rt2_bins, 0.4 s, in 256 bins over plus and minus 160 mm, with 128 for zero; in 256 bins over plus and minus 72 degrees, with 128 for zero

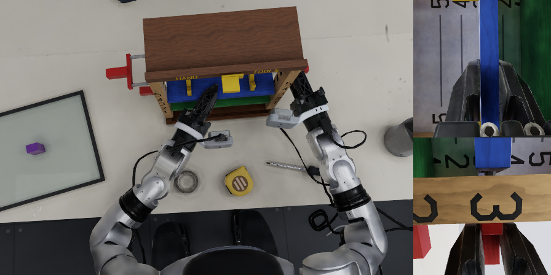R 382 -167 136, 95 30 0, 0 1 100, 16. L 352 -5 135, 82 -57 0, 0 0 -100, 13. Camera 138 26 831, 17 -1 -99, -8 -100 0

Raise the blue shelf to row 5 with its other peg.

0 129 116 128 128 128 129 255 128 128 128 128 128 128 255
